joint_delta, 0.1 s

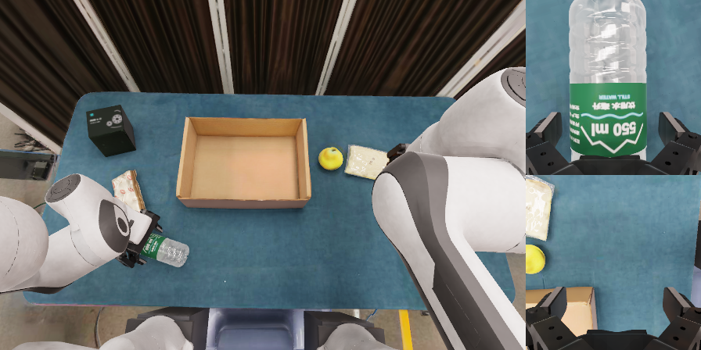R joints 0 -41 -1 -153 -1 112 45, 330 -255 319, -1 0 -100, -100 0 1, 85. L joints -8 0 22 -170 -19 155 93, 248 303 35, -20 -19 -96, -95 28 14, 85. Camera 157 -6 855, 36 0 -93, 4 -100 1

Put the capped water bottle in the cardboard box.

L497505498505498496500500
